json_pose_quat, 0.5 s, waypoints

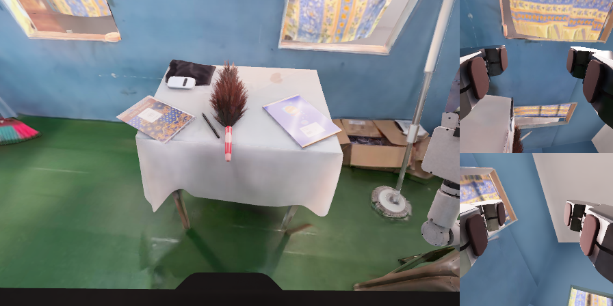R 506 -579 282, 49 -2 87, -84 -29 46, 101. L 654 834 108, 95 -25 17, -17 5 98, 102. Base. Head 0 50. Camera 62 -1 503, 65 0 -76, 1 -100 0
{"right": {"position": [0.506, -0.579, 0.282], "rotation": [0.580, 0.206, 0.144, 0.775], "gripper": 0.101}, "left": {"position": [0.654, 0.834, 0.108], "rotation": [0.608, 0.510, 0.392, 0.466], "gripper": 0.102}, "base": [0.000, 0.000, 0.000], "head": [0.000, 0.868]}

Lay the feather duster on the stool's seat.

{"right": {"rotation": [0.579, 0.206, 0.144, 0.776]}, "base": [0.024, 0.009, 0.003]}
